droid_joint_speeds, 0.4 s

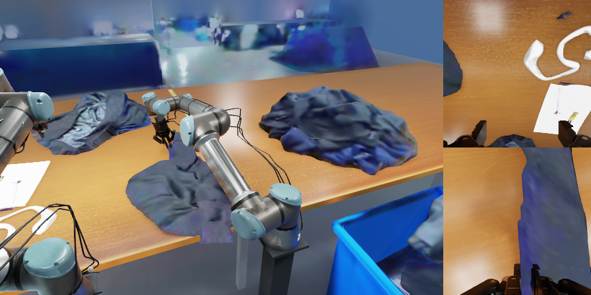R joints 104 -28 33 -86 -103 -149, 786 -110 79, -8 -25 -97, -26 -93 26, 15. L joints 71 -127 112 -103 -81 -16, 371 437 429, 48 -1 -88, 0 100 0, 88. Camera -692 138 878, 82 -32 -48, -36 -93 0

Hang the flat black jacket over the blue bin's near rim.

[0.00, 0.00, 0.00, 0.00, 0.00, 0.00, 1.00, 0.00, 0.00, 0.00, 0.00, 0.00, 0.00, 0.00]
